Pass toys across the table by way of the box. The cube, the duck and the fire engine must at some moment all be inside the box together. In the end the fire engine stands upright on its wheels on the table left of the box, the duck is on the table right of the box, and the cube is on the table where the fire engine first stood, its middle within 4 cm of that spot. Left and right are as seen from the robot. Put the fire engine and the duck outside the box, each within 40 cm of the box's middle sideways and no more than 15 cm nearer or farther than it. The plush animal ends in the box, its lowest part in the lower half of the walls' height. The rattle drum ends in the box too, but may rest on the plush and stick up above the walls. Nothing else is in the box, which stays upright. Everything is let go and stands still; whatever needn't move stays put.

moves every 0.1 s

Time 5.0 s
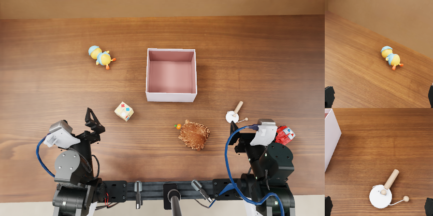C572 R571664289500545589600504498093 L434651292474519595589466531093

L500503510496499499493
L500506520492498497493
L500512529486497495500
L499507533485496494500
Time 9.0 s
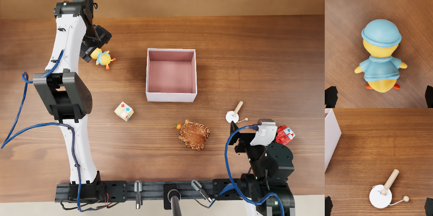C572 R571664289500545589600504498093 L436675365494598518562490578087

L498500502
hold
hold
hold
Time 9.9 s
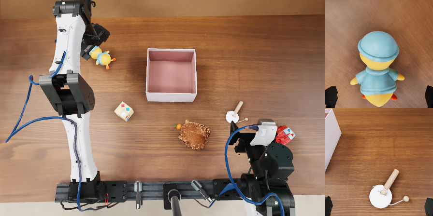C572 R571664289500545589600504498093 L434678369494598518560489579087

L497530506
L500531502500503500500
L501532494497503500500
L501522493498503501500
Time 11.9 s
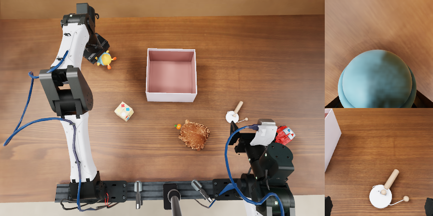C572 R571664289500545589600504498093 L433688369495598517563490577053

L505462511506507501490
L508467507505510501490
L512475497502512501490
L510477500503509500490
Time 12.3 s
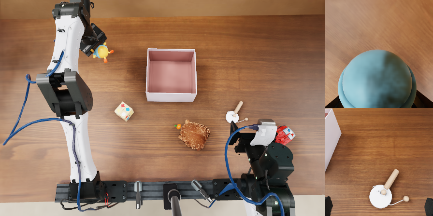C572 R571664289500545589600504498093 L434677371495597522569487572053

L518470499504510500490
L526467494503512500490
L532466494503513500490
L537467492502514500490
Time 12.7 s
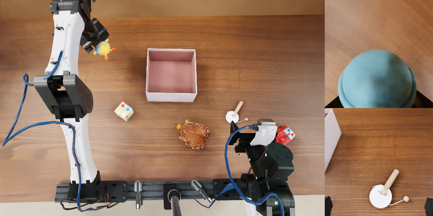C572 R571664289500545589600504498093 L440668368498597524575486564053

L538472490500513500490
L539477489500513500490
L540480489501512500490
L542484487501512500490
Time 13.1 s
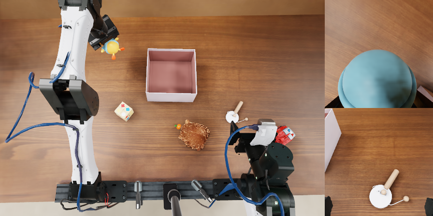C572 R571664289500545589600504498093 L450661365500597524582486555053

L543488483499512500490
L543496482497512500490
L543501482495512500490
R510501497495505500487 L543505480494512501490
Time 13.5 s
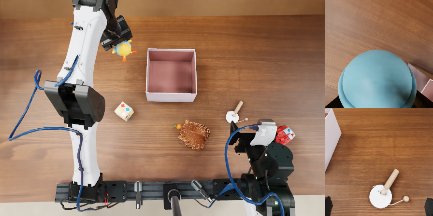C572 R571665289501546589600504497090 L464656360503597523589487544053

R519503493489510500487 L543505483496512501490
R527502491485514501493 L544504484498512500490
R529495491486515501500 L543504482498512500490
R530494491485515501500 L543504483499512500490
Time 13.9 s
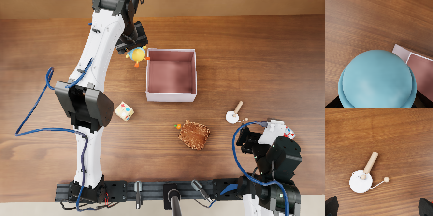C572 R580668285514562577598504479081 L478656355506598521594488532053

R528495492485514502500 L543504483499512500490
R528495492485514503500 L543505483499512500490
R529496492486514504500 L543506483499511500490
R530495492486514504500 L543506483499511500490
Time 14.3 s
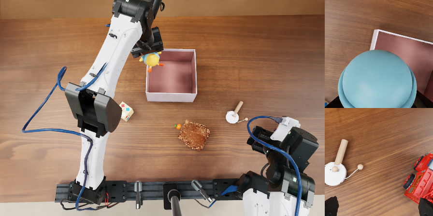C572 R590670280524578558591503459081 L491656350508598521597487521053

R529495492486514505500 L543506482499511500490
R529495493486514506500 L543506483499512500490
R528495494488513505500 L540507485499511500490
R521495496492509503500 L530507490499508500490
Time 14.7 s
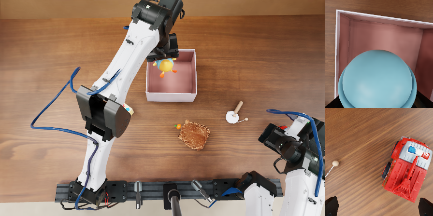C572 R598671277524589540583503444081 L504654345511597520599486509053

R518494497494507501500 L524510493499506500490
R517493497495506501500 L520514495498505501490
R517493497495507501500 L519516495498505501490
R516494497495506501500 L520516495498505501490
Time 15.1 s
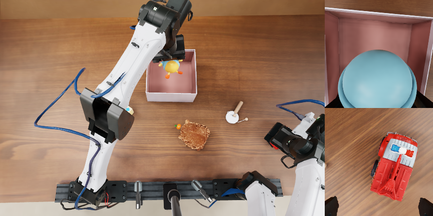C572 R603671275522592532578503438081 L508653343513597521599486505053

R516494498495506501500 L519519495497505502490
R516494498495506501500 L518519496497505502490
R513494499497505500500 L515521498496504502490
R512494499498505500500 L513524497496503502490
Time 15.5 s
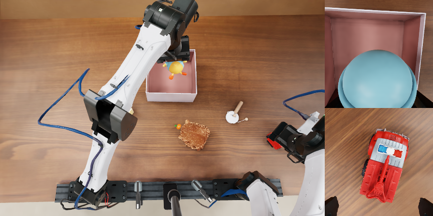C572 R605672274519595525575502434081 L511651342514596522599485501053

R512493499498505500500 L513526498496503502490
R513493499497505501500 L514525496496503503490
R513494498497505501500 L514527495495504503490
R513494498497506501500 L514528495495504503490
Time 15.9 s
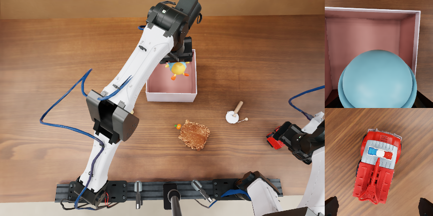C572 R608672273517596520573501431081 L514652341515596522599485500053

R511494499498505500500 L511527497495503503490
R508494500500503499500 L509525498496502503490
R506494501501502498500 L508524499496502502490
R505494501 L508523499496502502490
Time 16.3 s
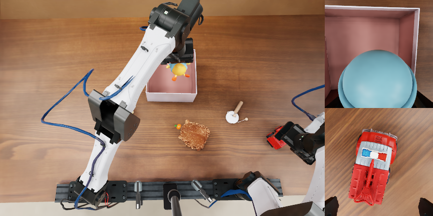C572 R609672273516597518571501429081 L515653341515597521599485499052

R505494501 L507523499496502502490
R505494501 L507523499496502502490
R505494501 L507521499497502502490
R503496501 L504514498497501502490
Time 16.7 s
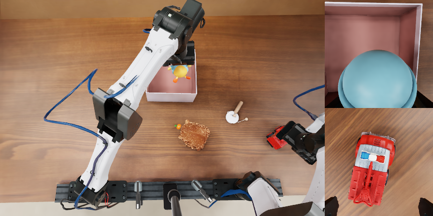C572 R610672273517597518570501429081 L516657341514597519599486498052

R502498500 L501508498
R501499500 L499504499
L500498501
L499496501
